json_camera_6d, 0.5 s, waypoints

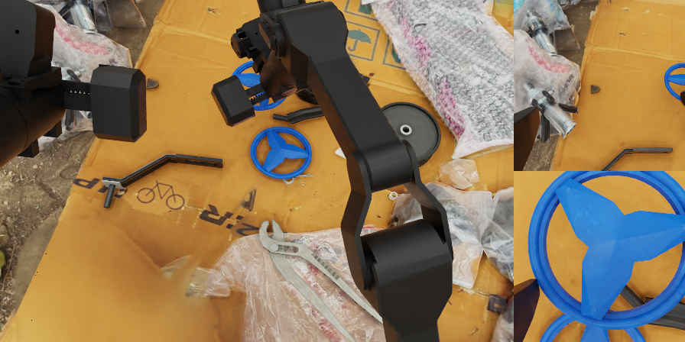R 18 -119 751, -18 12 98, 88 -44 21, 83. L -185 -97 486, 9 -45 89, 99 12 -4, 86. Camera 700, 0 -42 -91
{"right": {"position": [0.018, -0.119, 0.751], "rotation": [-0.451, -0.892, 0.024, 0.875, -0.437, 0.209], "gripper": 0.083}, "left": {"position": [-0.185, -0.097, 0.486], "rotation": [0.086, -0.886, -0.455, 0.992, 0.118, -0.042], "gripper": 0.086}}

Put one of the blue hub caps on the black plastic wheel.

{"right": {"position": [0.186, -0.081, 0.737], "rotation": [-0.057, -0.995, 0.078, 0.998, -0.055, 0.028], "gripper": 0.078}, "left": {"position": [-0.185, -0.098, 0.486], "rotation": [0.086, -0.885, -0.457, 0.992, 0.117, -0.042], "gripper": 0.086}}
